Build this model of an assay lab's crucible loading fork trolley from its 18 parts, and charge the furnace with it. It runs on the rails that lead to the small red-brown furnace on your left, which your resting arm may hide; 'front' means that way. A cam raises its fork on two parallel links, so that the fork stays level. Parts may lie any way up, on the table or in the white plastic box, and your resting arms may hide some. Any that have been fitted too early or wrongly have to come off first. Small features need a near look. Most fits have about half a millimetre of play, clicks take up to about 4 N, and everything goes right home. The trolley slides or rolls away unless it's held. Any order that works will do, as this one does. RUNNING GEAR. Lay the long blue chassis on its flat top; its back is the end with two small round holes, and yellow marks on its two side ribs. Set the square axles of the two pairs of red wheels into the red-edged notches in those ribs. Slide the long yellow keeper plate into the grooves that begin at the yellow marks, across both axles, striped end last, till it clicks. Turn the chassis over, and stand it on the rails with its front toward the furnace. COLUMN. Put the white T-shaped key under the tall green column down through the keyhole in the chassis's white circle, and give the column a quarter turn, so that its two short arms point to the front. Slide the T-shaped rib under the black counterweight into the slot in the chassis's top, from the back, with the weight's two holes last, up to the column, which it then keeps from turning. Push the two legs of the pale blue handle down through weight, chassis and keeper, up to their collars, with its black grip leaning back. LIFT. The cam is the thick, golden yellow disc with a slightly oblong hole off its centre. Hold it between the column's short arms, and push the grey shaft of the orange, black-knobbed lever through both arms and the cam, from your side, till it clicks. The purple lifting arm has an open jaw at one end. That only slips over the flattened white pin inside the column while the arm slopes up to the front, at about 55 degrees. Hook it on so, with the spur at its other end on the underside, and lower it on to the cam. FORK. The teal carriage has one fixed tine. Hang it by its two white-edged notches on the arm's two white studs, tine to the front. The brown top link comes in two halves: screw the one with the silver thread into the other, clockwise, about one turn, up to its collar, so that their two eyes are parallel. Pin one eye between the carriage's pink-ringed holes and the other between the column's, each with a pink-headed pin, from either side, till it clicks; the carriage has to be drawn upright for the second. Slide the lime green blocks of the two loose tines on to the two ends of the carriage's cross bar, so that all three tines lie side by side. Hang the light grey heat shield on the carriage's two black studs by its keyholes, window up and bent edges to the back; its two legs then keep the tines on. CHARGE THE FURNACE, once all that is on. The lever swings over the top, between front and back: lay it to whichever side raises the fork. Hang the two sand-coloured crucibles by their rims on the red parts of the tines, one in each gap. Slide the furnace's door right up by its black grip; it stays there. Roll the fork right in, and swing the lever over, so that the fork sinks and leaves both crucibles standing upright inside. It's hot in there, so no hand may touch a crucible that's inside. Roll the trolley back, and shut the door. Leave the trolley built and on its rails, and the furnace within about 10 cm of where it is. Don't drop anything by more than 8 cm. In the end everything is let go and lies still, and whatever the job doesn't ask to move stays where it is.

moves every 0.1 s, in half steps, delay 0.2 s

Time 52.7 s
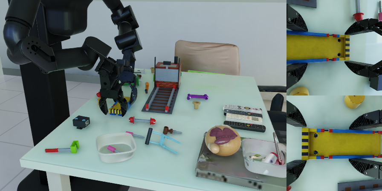C522 R467639529506596526597501476068e401551468 L474638557488587452403499524068e467541659

R501500497499500498460
R502500499499500498460
hold
hold
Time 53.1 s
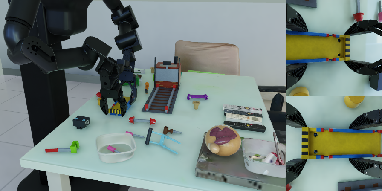C522 R467639529506596526597501475068e401551468 L474638557488587452403499524068e467541659

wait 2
R500500496
R501502491
R500502489
R499502487498502501490
R499502481
R497502477
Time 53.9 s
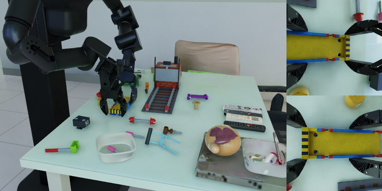C522 R467639529506596527597500476068e401550467 L474638557488587452403499524068e467541659

R497502477
R497502477
R497502477
R498502479
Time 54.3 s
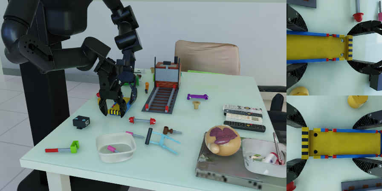C522 R466639526506596527597501475068e400549466 L474638557488587452403500524068e467541659

R498502479
R497502477
R497502477
R497502477
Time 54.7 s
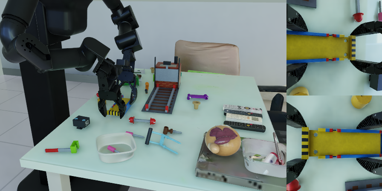C522 R466639524506596526597501475068e399548465 L474638557488587452403500524068e467541659

R497502477
R498502479
R498502479
R497502477
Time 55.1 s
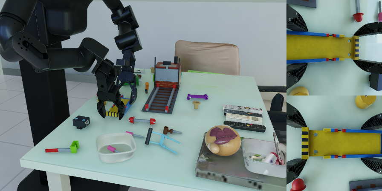C522 R465639521506596526597501475068e398547463 L474638557488587452403500524068e467541659

R497502477
R498500479
R497500477
R498502479
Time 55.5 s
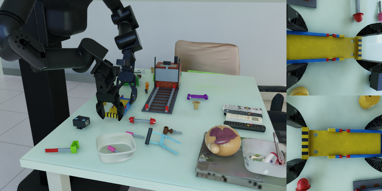C522 R464639518506596526597501475068e396545461 L474638557488587452403500524068e467541659

R499502481
R498500479
R498500479
R498500479
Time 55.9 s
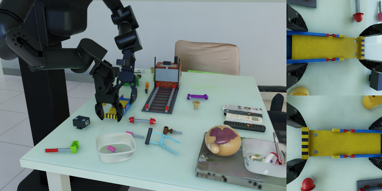C522 R464639516506596526597501475068e395544460 L474638557488587452403500524068e467541659

R499500481
R499500481
R499500481
R499500481
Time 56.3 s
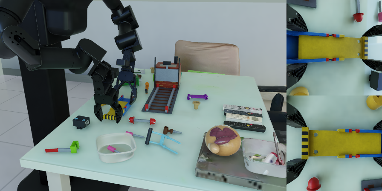C522 R463639513506596526597501475068e394543458 L474638557488587452403500524068e467541659

R500500483
R500500483
R499500481
R499500481
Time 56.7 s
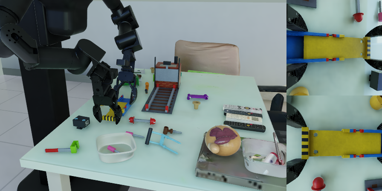C522 R462639510506596526597501475068e393541457 L474638557488587452403500524068e467541659

R499500481
R499500481
R500500483
R500500483
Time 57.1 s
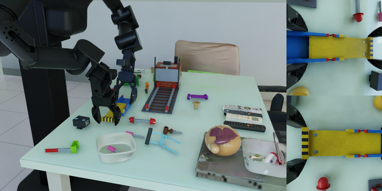C522 R462639508506596526597501475068e393540455 L474638557488587452403500524068e467541659

R500500483
R500500483
R500500483
R499500481
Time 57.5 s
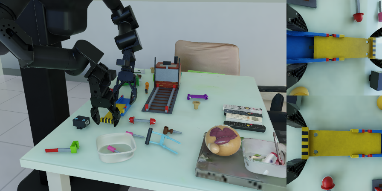C522 R461639506506596526597501475068e392538454 L474638557488587452403500524068e467541659

R500500483
R500500483
R499500481
R499500481
